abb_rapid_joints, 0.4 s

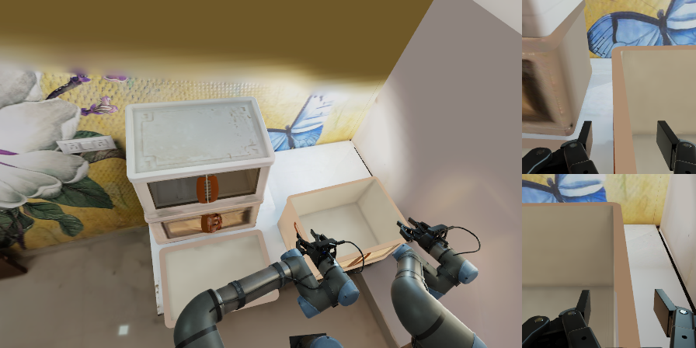R joints -142 -112 -107 -9 146 -43, 465 -837 277, 88 21 -42, 23 -97 0, 58. L joints -157 -142 -49 -60 154 -70, 423 -364 279, 88 21 -42, 23 -97 0, 58. Camera -12 3 1342, 56 -16 -81, -9 -99 13
T_ROB_R: MoveAbsJ [-141.8,-112.4,-106.8,-8.5,145.5,-43.2], vmax, fine, tool0;
T_ROB_R: g_MoveTo 58.3;
T_ROB_L: MoveAbsJ [-157.4,-142.4,-49.2,-59.6,153.7,-69.8], vmax, fine, tool0;
T_ROB_L: g_MoveTo 58.4;

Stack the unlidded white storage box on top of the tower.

T_ROB_R: MoveAbsJ [-141.8,-113.1,-107.2,-7.3,145.4,-43.1], vmax, fine, tool0;
T_ROB_R: g_MoveTo 43.5;
T_ROB_L: MoveAbsJ [-157.4,-142.6,-50.1,-58.2,153.6,-69.9], vmax, fine, tool0;
T_ROB_L: g_MoveTo 43.9;
